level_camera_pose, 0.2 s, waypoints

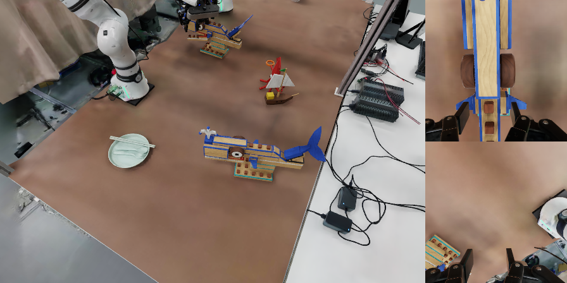R -96 545 979, -21 95 25, -91 -10 -40, 48. L -25 707 1353, 0 100 2, 50 -1 86, 59. Camera 901, -1 82 57, 100 1 0
R476636495479595525409490460048 L494677588500600502550499586059

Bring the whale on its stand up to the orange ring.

L493680588500600500550500587059
